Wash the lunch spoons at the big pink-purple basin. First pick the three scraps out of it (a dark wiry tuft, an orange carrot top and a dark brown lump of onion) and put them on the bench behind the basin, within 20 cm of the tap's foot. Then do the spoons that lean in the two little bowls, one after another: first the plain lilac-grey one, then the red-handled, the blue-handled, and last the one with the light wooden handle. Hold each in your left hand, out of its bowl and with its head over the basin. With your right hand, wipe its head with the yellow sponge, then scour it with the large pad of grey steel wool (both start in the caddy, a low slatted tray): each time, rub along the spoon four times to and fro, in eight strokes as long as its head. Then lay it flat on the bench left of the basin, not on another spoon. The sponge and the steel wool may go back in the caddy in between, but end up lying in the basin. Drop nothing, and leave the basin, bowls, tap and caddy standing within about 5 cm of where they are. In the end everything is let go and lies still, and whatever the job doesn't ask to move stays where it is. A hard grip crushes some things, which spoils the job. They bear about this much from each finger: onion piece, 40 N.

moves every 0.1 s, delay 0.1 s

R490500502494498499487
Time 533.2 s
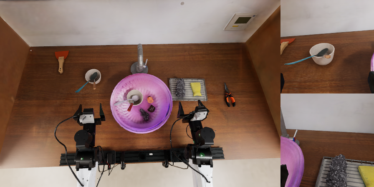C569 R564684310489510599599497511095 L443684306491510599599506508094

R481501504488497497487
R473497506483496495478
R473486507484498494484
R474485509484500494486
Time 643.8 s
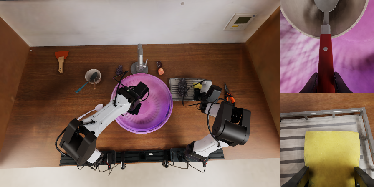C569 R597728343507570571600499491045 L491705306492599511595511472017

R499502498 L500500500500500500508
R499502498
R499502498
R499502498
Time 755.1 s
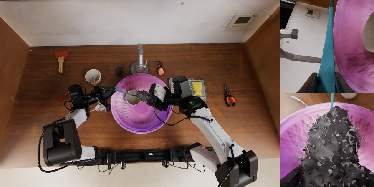C569 R515684311425562523529500596058 L470688326589511543502596471020

R504500502
R503500502
R503500502
R503500502
R503499502
R503499503
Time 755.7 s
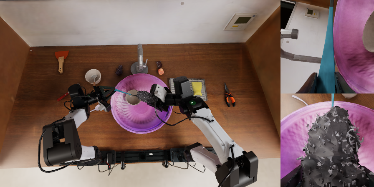C569 R516684311425562523529500596058 L470688326589511543502596471020

R502499503
R501499503
R501499503
R501499503
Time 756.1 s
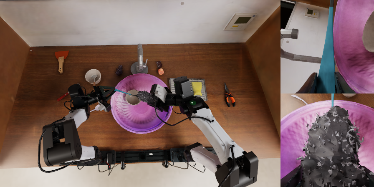C569 R516684311425562523530500596058 L470688327589511543502596471020

R501498502
R500498502
R500498502
R500498501
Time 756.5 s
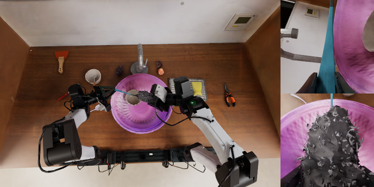C569 R516684311426563524530499595058 L470688327589511544502596470020

R500498501
R500498501
R500498501
R499498501
R499498501
R499498501
R499497501
R499498501
R499498501
R499498501
R490497504499500499490
R480497508499500497490
R468500513498500497490
R461505514497501498490 L499500502
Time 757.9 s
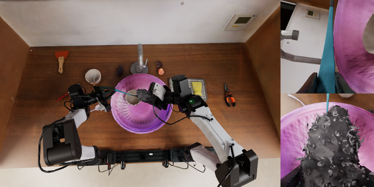C569 R512682314428564525529496596058 L471688326590511542503595470020

R471506511496502499490 L499500502
R473510509495502500490 L499500502
R470512511496502500490 L499500502
R472512508496501500490
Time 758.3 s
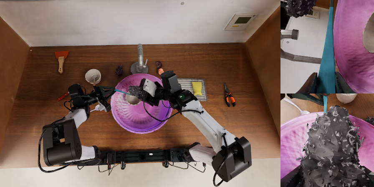C569 R502683319428564526530495595058 L470688326590511543503595470020

R480512504495501500490
R499507496496501500490
R512503491497501500490
R525501485
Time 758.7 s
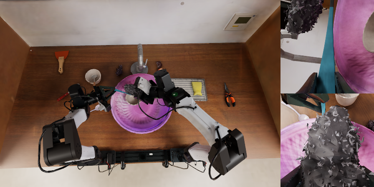C569 R501683319429565525531497595058 L470688326590511543503596470020

R536500479
R529504481497498500490
R526508482498497500490
R525510479498496501490
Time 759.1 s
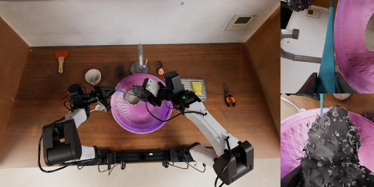C569 R511682316430566527534497594058 L470688327590511543502596471020

R522509480498496502490
R515508483498496502490
R495506490498495502490
R481504495497495502490
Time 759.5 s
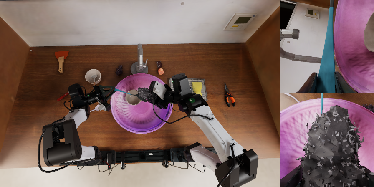C569 R517683314431567528534496594058 L470688327590511543502596471020

R468504502497496502490
R458505509497497502490
R469506508497500502490
R471509508496501501490
